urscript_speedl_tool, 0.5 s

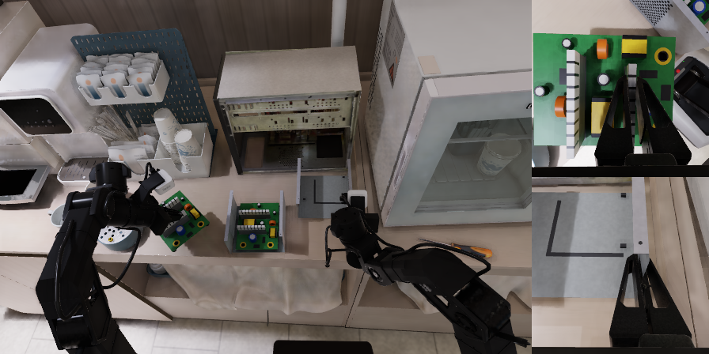R 130 792 442, 7 44 90, 100 0 -8, 2. L -291 689 387, 45 81 37, 67 -3 -74, 6. Camera 845, -9 82 57, 99 12 0

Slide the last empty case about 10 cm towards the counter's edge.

speedl(in_tool([0.000, 0.000, 0.000, 0.00, 0.00, 0.00]), a=5) # right
rq_move(255) # right
speedl(in_tool([0.001, -0.001, 0.001, 0.01, 0.02, -0.01]), a=5) # left
rq_move(255) # left
